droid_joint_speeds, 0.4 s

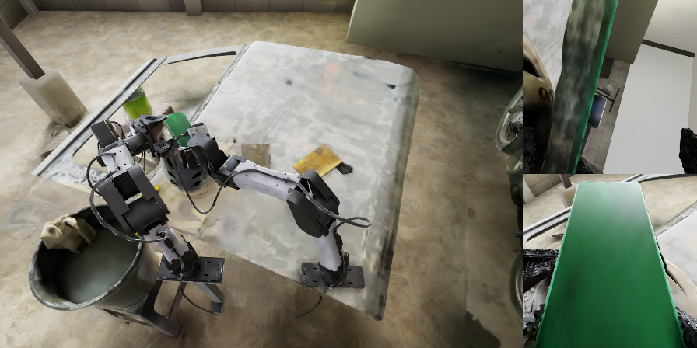R joints 59 113 89 -3 17 20, 343 244 215, 69 58 -43, 57 -81 -18, 74. L joints 39 96 68 -19 79 -56, 385 326 246, 71 -69 -14, 25 6 97, 92. Camera -192 -3 935, 52 2 -85, 5 -100 1

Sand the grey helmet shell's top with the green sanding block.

[0.09, -0.08, -0.10, -0.02, 0.10, 0.06, 0.36, 0.00, 0.00, 0.00, 0.00, 0.00, 0.00, 0.00]
